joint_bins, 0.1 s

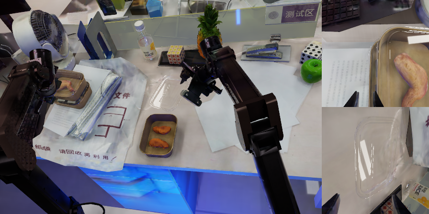R joints 22 140 131 -48 -33 -132, 506 13 89, 16 66 -73, 20 70 68, 52. L joints 16 97 92 -54 -28 -62, 382 485 196, 28 56 -78, 96 -16 23, 13. Camera -121 -192 834, 55 31 -77, 18 -95 -24

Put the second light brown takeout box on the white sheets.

128 128 128 128 128 128 150 129 128 127 129 128 129 35
